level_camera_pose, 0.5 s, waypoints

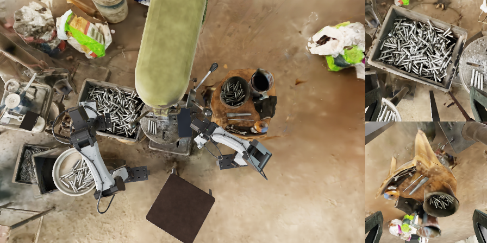R 160 1358 208, 18 96 21, -68 -4 74, 98. L -394 1104 229, -7 87 48, 99 1 14, 98. Camera 2137, 0 98 19, 100 0 0
R540840302518596521432496574098 L402776307493587548599501514098

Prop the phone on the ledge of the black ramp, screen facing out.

R510833298503594533400499510098
